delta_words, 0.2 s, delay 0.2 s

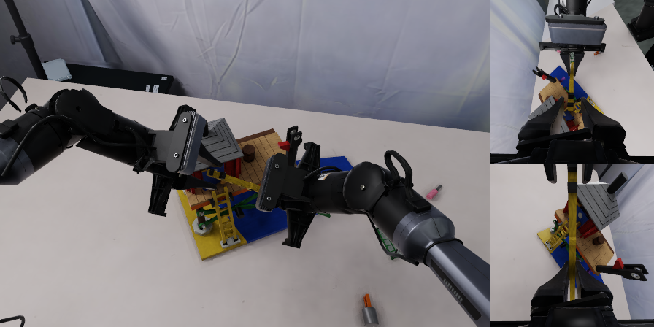R 55 543 352, -46 75 47, 24 -40 88, 9. L -56 477 347, 70 70 14, -23 41 -88, 29. Camera 734, 0 79 61, 100 0 0

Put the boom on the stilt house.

R close 9 L right 9 down 6 away 2 cw 1 close 1
